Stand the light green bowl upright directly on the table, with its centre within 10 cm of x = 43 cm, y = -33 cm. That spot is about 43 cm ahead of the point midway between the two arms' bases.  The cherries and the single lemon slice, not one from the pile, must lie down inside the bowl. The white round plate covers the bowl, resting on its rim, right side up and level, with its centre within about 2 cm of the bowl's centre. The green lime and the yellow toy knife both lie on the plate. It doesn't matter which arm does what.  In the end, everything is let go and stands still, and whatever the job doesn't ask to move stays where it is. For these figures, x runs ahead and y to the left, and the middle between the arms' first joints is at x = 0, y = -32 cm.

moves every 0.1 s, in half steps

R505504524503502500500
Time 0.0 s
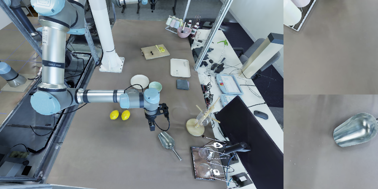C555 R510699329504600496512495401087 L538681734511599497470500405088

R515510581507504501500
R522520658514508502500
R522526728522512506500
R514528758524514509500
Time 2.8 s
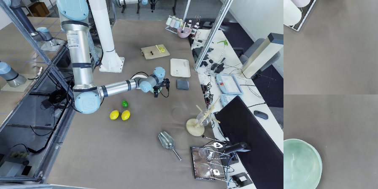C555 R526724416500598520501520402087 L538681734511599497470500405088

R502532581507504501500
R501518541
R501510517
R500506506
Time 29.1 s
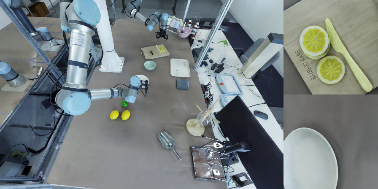C555 R486732435503586550495550414032 L563732627500600500404500528088

L528538485500564500500
L521528489501548499500
L514518494501532499500
L508510497501518499500
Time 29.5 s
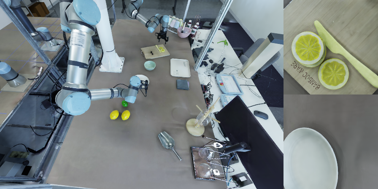C555 R486732435503586550495550414032 L566735625500600500413500549088

L504506498500510500500
hold
hold
hold
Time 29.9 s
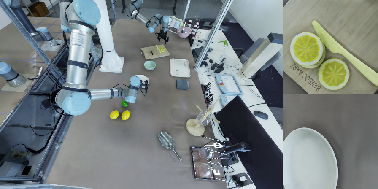C555 R486732435503586550495550414032 L566736625500600500414500551088

hold
hold
L498506490500500500484
L496512483500502500484
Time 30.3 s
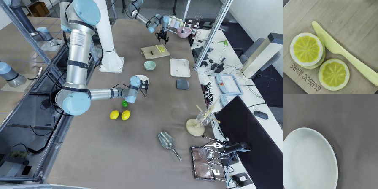C555 R486732435503586550495550414032 L566736625500600500414500552088

L493518478500502500484
L492522476
L492522476501502499495
L493518480
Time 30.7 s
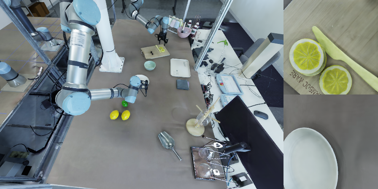C555 R486732435503586550495550414032 L565738622500600500415500553072

L495518485
L497518486
L497520489
L497520489
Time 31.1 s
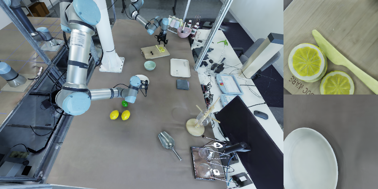C555 R486732435503586550495550414032 L565741620500600500415500553072

L497520492
L497518492
L497514494
L498514496
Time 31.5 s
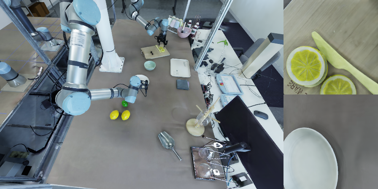C555 R486732435503586550495550414032 L565743619500600500415500553072

L500512497
L499512499
L500512500
L500512500
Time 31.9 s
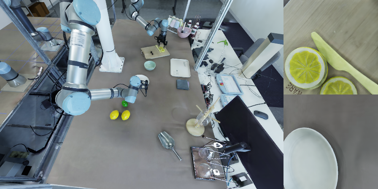C555 R486732435503586550495550414032 L564744619500600500415500553072

L500510500
L500510500
L500510500
L500508500
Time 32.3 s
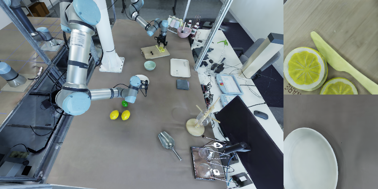C555 R486732435503586550495550414032 L565745619500600500415500553072

L500508500
L500508500
L500508500
L500508500
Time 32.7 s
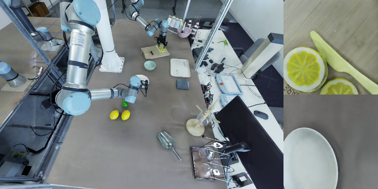C555 R486732435503586550495550414032 L565746619500600500415500553072

L500510500
L500508500
L500506500
L500504500
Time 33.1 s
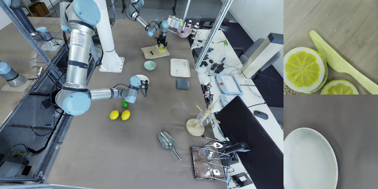C555 R486732435503586550495550414032 L565747619500600500415500553072

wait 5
L500502500
L500504500
hold
hold
hold
hold
L500502500
L500502500
hold
hold
hold
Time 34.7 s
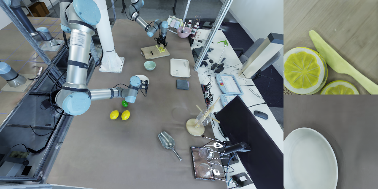C555 R486732435503586550495550414032 L565748619500600500415500553072

hold
L500502500
L500504500
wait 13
L499498501
L499492501
L499492501
L497494503
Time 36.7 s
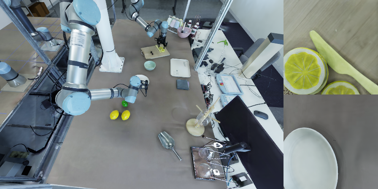C555 R486732435503586550495550414032 L565748619500600500415500553072

L499494501
L500496503
L500496503500500500477
L500498503500500500477
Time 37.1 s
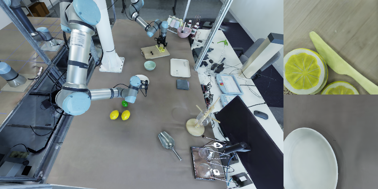C555 R486732435503586550495550414032 L564748619500600500415500553072

L500498503500500500477
hold
L499500504500500500489
L499500504500500500491
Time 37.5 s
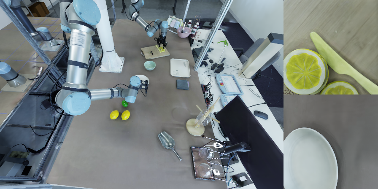C555 R486732435503586550495550414032 L565747618500600500415500553058

L499500504500500500491
L499500504500500500491
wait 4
L499488504
L499476504
L499464504
L501456501
L503450503
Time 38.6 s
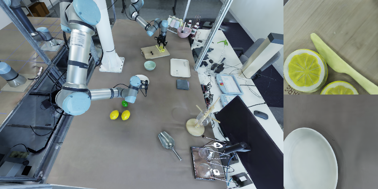C555 R486732435503586550495550414032 L564744618500600500415500553058

L502448504
L502448504
L502448504
L502448504
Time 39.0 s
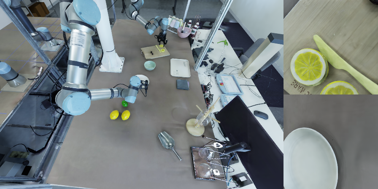C555 R486732435503586550495550414032 L564739618500600500415500553058

L502446504
L502452504
L502452504
L500452503
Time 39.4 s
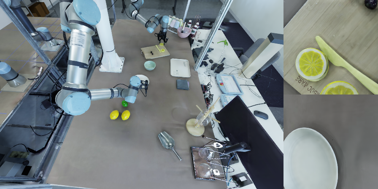C555 R486732435503586550495550414032 L564733619500600500415500553058

L500452503
L500462503
L502472504
L502482504
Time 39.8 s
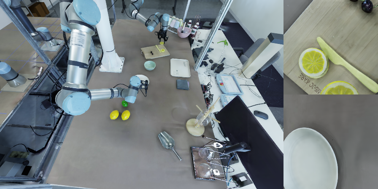C555 R486732435503586550495550414032 L564729618500600500415500553058

L502490504
L502494504
L502496504
L500496503
L500496503
L500496503
L500496503
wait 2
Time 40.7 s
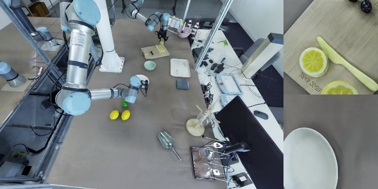C555 R486732435503586550495550414032 L564728619500600500415500553058

hold
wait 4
L496504478
L486514420501494501490
L465524333501488501490
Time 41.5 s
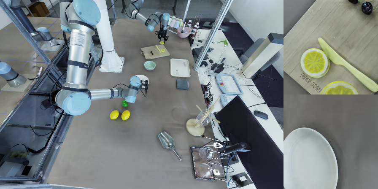C555 R486732435503586550495550414032 L564728616500600500415500552058

L431536234504480501490
L435530265503484500490
L400528206503478500490
L417520276501484499490
